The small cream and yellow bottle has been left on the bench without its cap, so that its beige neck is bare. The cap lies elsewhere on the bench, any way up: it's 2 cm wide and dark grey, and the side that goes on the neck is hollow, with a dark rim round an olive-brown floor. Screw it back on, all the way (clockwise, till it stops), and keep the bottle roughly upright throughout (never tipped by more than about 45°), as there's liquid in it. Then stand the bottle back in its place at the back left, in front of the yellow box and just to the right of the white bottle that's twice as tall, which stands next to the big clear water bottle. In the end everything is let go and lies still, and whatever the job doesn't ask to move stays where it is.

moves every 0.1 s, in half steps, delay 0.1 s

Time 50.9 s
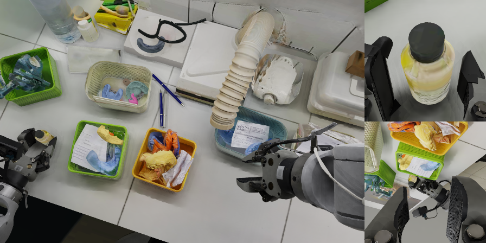C575 R533666273456588518500520402030e625616214 L415718302532530590594502466048e418659179

R508500505
R508500505
R507498506
R507500506 L500492500486496503500
R507500506 L500486500472490506500
R508498505 L500474500470490505500
R508500505 L501478497470490505500
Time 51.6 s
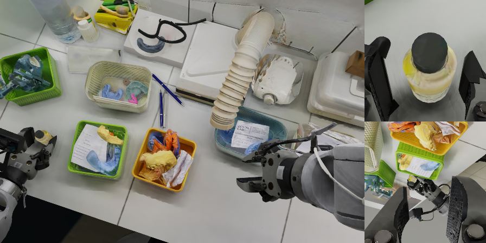C575 R533666273456588518500520402030e625616214 L415717302525549584596499472048e420659178

R507500506 L500478500470488507500
R507498506 L502478499470490507500
R507498506 L503474503472490506500
R508500505 L501474504472490506500
R508500505 L504474505470490505500
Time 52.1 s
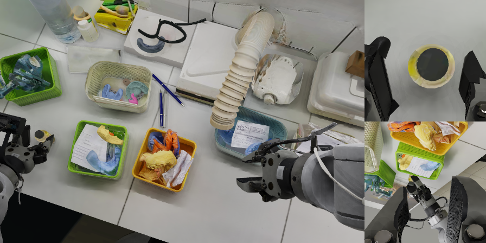C575 R533666273456588518500520402030e625616214 L414714301514571569598498482048e420660181

R507498506 L504476505470492507500
R507500506 L507478506472492506492
R507500506 L506482504472490506492
R508498505 L507486506484496504495
R508500505 L505492509
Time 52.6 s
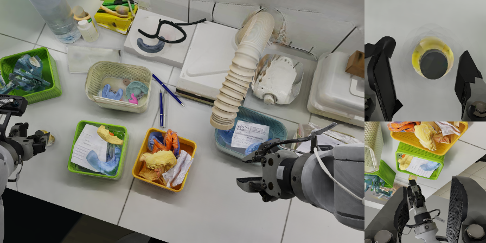C575 R533666273456588518500520402030e625616214 L414710301505586550600500490041e417664190

R507500506
R507498506
R507498506
R508500505
R508500505
R507498506
R507500506
R507500506
R508498505
R508498505
R507500506
R507500506 L504500501
R507498506 L506500500
R508500505 L504500499502500499460
R508500505 L502498499502500499460
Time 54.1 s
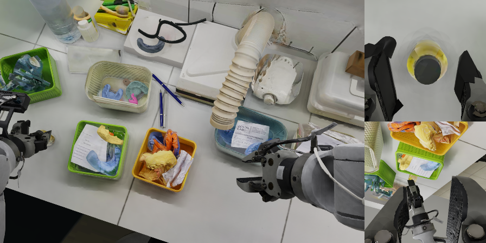C575 R533666273456588518500520402030e625616214 L415710301505586550599500490023e416664192

R507498506 L500500500500500500474e493496498
R507498506 L500500500500500500482
R507500506 L499498498500500500482
R508500505 L499500498500500500482
R507498506 L500486500
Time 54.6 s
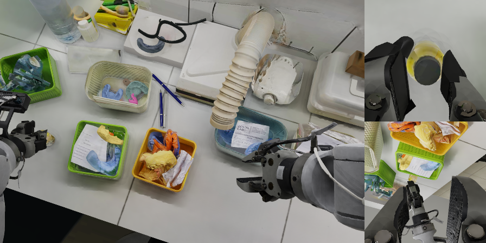C575 R533666273456588518500520402030e625616214 L415710301506586550599500490019e415663192

R507500506 L500472500
R507500506 L499458503
R507498506 L497452503e468486505
R508498505 L497446503e457480505
R508500505 L496446499
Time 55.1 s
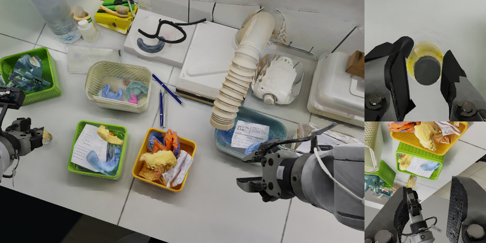C575 R533666273456588518500520402030e625616214 L415701301506586550599499490019e411662193

R507500506 L496440501
R507498506 L497434503e452474513
R507498506 L498458505e458474507
R508500505 L496488501
R508500505
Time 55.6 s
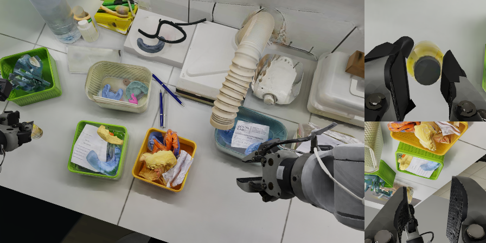C575 R533666273456588518500520402030e625616214 L415690301505586550599500490019e402658197

R507498506
R507500506
R507500506
R507498506
R508500505
R508500505
R507498506
R507498506
R507500506
R507500506
R507498506 L527470526504498501490
R508498505 L553442553508496499490
R508500505 L559444563510500498490e460486578
R507500506 L550464561508500499490e455474570
R507498506 L541476555507500502490
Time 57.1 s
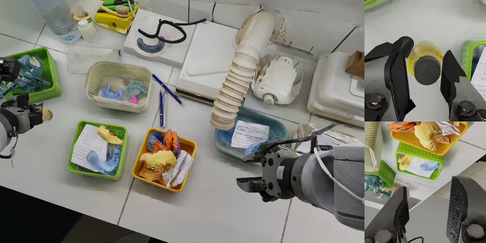C575 R533666273456588518500520402030e625616214 L426680313504583555600500493019e397656209

R507500506 L528484537
R507500506 L527488539504500501490e473474548
R508498505 L532490552504496501490e469466562
R508498505 L536488559507498502490
R507500506 L527492539
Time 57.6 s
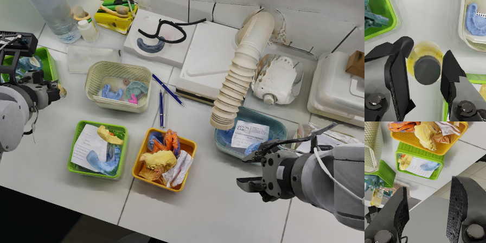C575 R533666273456588518500520402030e625616214 L433678324502580559600500496019e393651223

R507500506 L526494542504500499490e490478548
R507498506 L531494557504498501490e493474562
R507500506 L532494565507498502490
R507500506 L524496542
R508498505 L524498542504498499490e511490543
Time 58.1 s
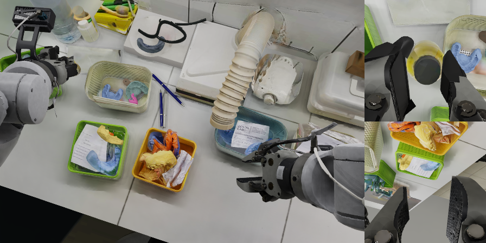C575 R533666273456588518500520402030e625616214 L440676336502578563600500497019e395649236

R508498505 L529500557504498499490e517490553
R507500506 L531500567506498500490
R507500506 L523500545
R507498506 L522502543504498499490
R507500506 L521502552
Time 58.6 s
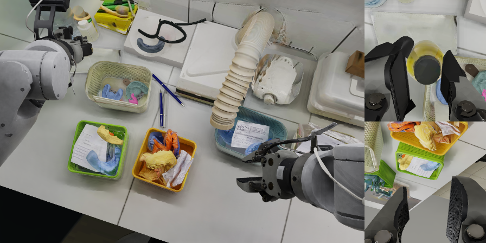C575 R533666273456588518500520402030e625616214 L446677350500575567600500499019e401649246

R507500506 L523504551504498499490e528498537
R508498505 L518502543
R508498505 L515502529502500499490
R507500506 L513502525504498499490
R507500506 L508502523
